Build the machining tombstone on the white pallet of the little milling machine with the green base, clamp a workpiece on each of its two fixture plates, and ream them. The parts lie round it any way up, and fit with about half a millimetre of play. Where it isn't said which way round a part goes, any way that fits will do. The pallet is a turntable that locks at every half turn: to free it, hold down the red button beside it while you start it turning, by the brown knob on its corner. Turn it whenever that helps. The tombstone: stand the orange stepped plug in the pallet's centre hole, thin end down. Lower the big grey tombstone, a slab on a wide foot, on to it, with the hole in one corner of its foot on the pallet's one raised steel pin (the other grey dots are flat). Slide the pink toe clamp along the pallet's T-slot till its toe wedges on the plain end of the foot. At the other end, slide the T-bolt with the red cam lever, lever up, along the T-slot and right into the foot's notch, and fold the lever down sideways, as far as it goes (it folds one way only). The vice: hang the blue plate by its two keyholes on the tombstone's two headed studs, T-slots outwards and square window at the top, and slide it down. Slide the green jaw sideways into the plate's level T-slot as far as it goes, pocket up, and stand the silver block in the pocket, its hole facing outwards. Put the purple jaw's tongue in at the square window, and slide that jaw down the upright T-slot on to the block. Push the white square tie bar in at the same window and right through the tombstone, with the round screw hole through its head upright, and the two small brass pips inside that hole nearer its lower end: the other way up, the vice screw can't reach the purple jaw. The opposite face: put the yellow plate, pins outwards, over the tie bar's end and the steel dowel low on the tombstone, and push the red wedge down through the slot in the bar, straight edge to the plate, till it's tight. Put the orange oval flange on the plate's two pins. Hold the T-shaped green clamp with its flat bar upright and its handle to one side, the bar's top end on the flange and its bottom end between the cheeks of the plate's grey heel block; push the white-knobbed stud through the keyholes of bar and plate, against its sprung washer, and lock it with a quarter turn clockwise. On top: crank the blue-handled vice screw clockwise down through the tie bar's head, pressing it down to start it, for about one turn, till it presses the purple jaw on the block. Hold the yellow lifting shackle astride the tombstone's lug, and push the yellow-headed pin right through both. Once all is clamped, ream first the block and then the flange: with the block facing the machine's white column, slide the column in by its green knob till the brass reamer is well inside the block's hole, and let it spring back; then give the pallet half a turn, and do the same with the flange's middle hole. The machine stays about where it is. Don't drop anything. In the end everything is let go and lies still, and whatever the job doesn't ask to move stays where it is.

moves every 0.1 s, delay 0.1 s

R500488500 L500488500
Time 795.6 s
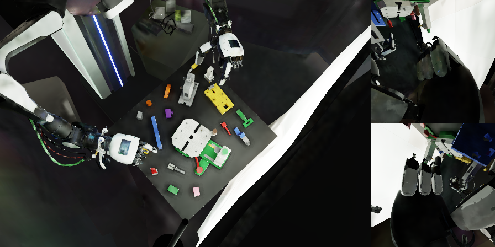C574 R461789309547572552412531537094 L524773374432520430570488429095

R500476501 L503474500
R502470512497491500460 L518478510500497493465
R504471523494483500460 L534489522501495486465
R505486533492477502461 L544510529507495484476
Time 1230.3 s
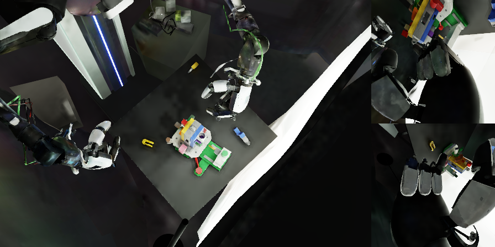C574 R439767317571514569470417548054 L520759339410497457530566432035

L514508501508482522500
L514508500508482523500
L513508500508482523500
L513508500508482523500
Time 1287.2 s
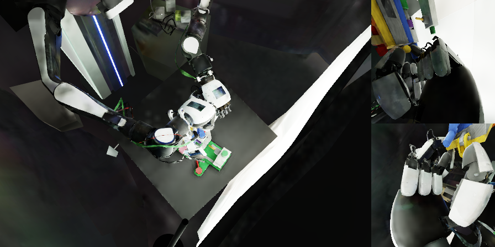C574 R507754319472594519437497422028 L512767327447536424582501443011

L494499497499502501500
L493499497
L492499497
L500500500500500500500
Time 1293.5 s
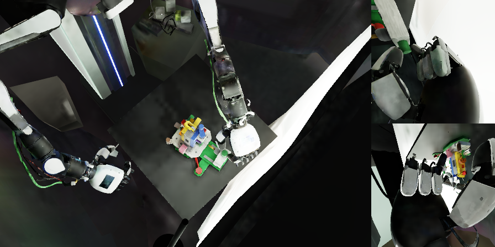C574 R445780298549544575428472563054 L536776301438564454565509424017

L499501500500500500493
L499501500500500500495
L500501500500500500495
L499501500500500500504
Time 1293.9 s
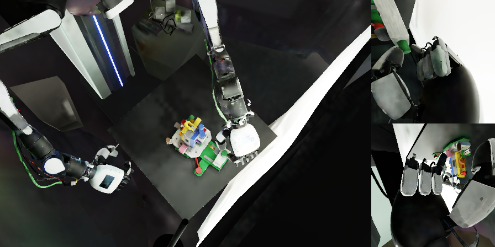C574 R445780298549544575428472563054 L536776301438564454565509424016

L499500500
hold
hold
hold
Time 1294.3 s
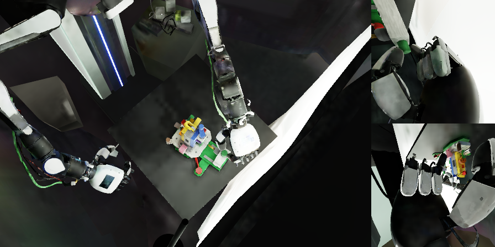C574 R445780298549544575428472563054 L536776301438564454565509424016

L497501502501504500500
L495500503500508500500
L493500503500508502500
L495500502500504503500
L494500502500504503500
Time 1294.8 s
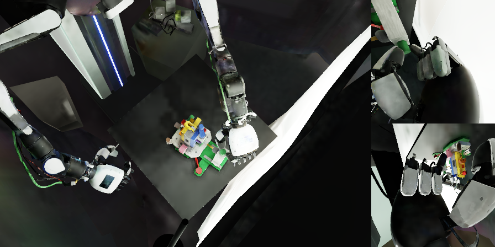C574 R445780298549544575428472563054 L535776302435565461557507418015

L492500503500506502500
L492500503500505502504
L492500504500506502500
L490500504500508502500
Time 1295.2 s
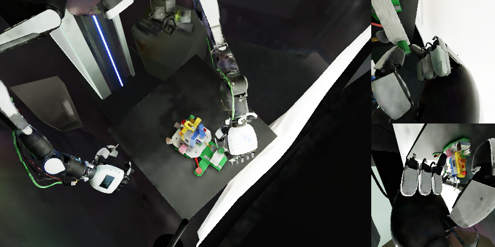C574 R445780298549544575428472563054 L533776303432565465551507414014

L491500503501505503500
L491500503501505502500
L490501504501507501500
L489500504501508502500
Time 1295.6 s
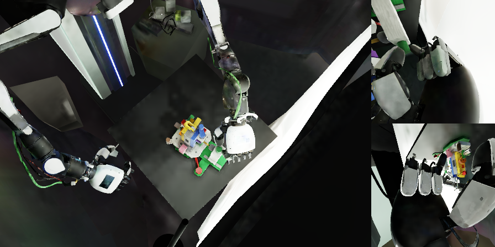C574 R445780298549544575428472563054 L532776305430565471544507410013

L488501504501508502504
L488501504501508502500
L488501504501508502500
L488501503501505502504
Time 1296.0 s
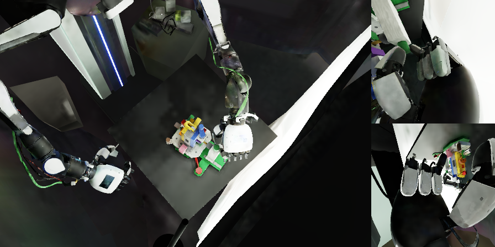C574 R445780298549544575428472563054 L530776307427565479534507406010

L489501503501502502500
L490501502
L492501501
L493501500
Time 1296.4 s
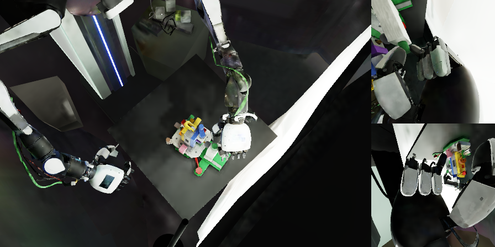C574 R445780298549544575428472563054 L529776307427565479534507406010

L493501500
L493501500
L493501500
L493501500
L493501500
L494501500
L494501500
L495501500
L495501500
L501501496500496501500
L507501492500492501500
L507501493500494499500
L509500491499492497504
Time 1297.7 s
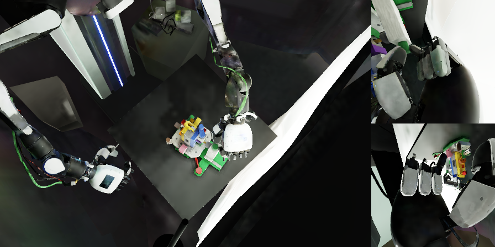C574 R445780298549544575428472563054 L530776307426563476539510408008

L509500490499489498500
L508500490499491497504
L505499491498493497500
L504499491498494497504
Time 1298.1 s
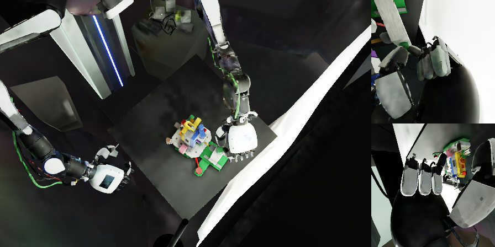C574 R445780298549544575428472563054 L533776305430563466551511414002

L504499491498494497500
L502498492498496498500
L502498492498497497500
L502498491498495498500
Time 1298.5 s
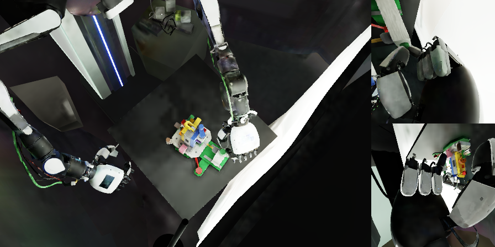C574 R445780298549544575428472563054 L536776304434564460559511420000

L501498492498498498540
L498498494498501497540
L499495494497500499536
L507493496497500497523
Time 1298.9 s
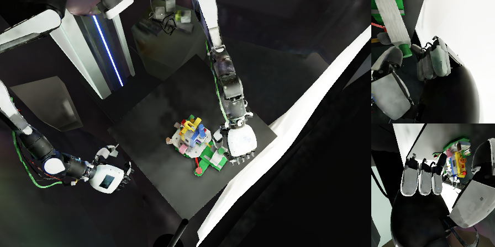C574 R445780298549544575428472563054 L532778303434563460560512421023

L515492498497499497514
L518492500497498497509
L514494500497498498506
L511496501498499498505
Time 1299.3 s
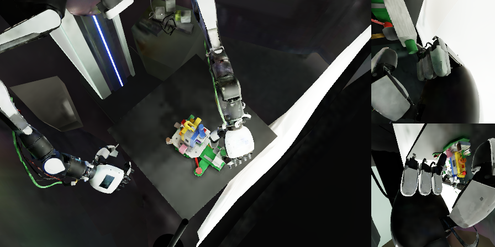C574 R445780298549544575428472563054 L531777301434563459559511420036

L508497501499499498505
L504499501
L502500501
hold
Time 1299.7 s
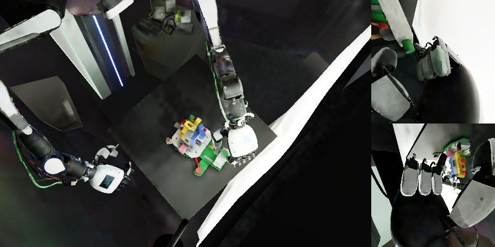C574 R445780298549544575428472563054 L534777302436564458560508421037

L498500499
L497500499
hold
hold
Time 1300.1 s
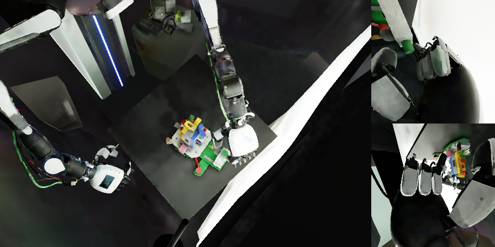C574 R445780298549544575428472563054 L534777302436564458560508421037

hold
hold
R512503498499498498460 L508491505
R524505497497496496460 L516482510
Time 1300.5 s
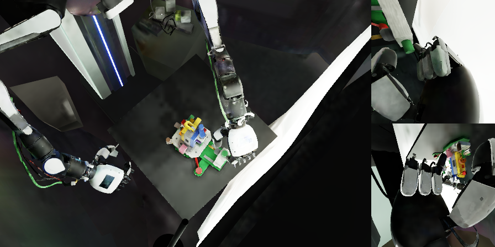C574 R445780298549544575427472563047 L534776302435565459559508420038

R541508497492490492460 L517466519501499500496
R551510497487484490473 L516456526502498500500
R556509499484482489487 L503452530504498493500
R557507501482481490500 L491453531505498488500
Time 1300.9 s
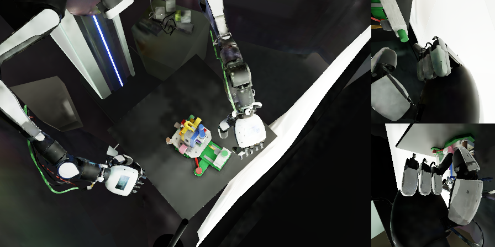C574 R458783294541553575417488554001 L538763309437566459561510421038

R555505502481481491500 L482461531505500479500
R554505501480481491500 L473467526503501476500
R553505501479483492500 L469476523501503472500
R552505501479484493500 L467483520499505470500
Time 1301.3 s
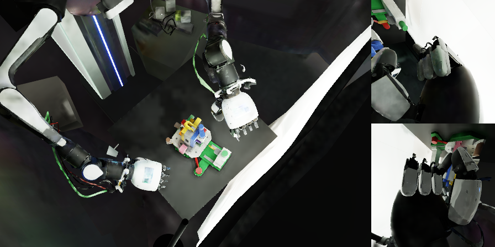C574 R477786292529570565406511531000 L532747319458581460563495423038

R553505503479484493500 L467491516498508469500
R554505502477484494500 L468497514498509470500
R554508503476486495500 L467505511499511471500
R554509504476486495500 L466508509500512472500
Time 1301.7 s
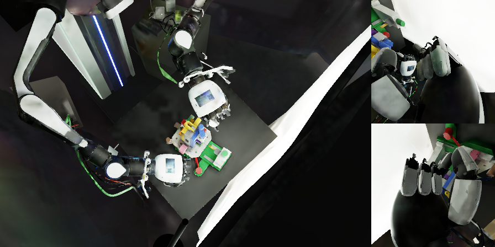C574 R497788289523589538403525500000 L519744324494591459545466417038

R549519505480489498500 L465513506503513473500
R545526505481491501500 L464516503505514473500
R529531506489495502500 L462522499507515475500
R515533509497498502500 L461525498508516476500
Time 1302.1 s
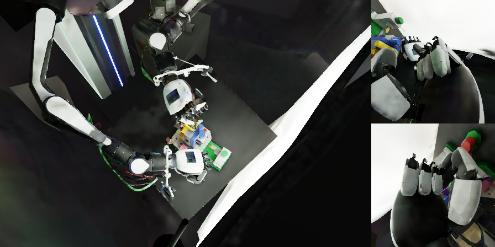C574 R512794288521596518404524483000 L509748326520590462519459411038

R505523507 L463529496510516477500
R501509502 L463532495512516478500
L464536492513516478500
L464539490514516479500
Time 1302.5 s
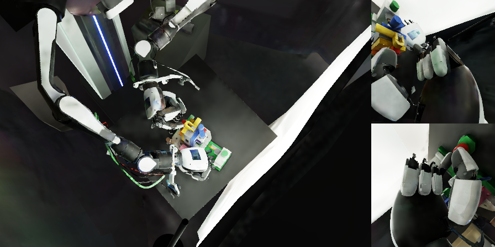C574 R514802290518597517404521481000 L496759326543585469487471405038

L466545489515515480500
L467548488515515480500
L472551488514513483500
L476553487513512486500
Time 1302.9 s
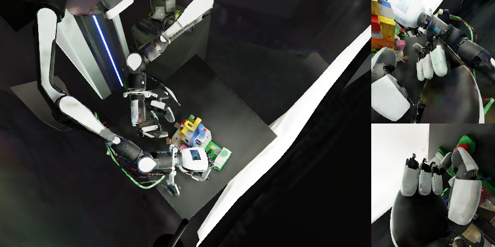C574 R513802290518597517404521481000 L485775322562573473463498407038

L491543489509506492500
L502534493504502497500
L505517496
L505505498
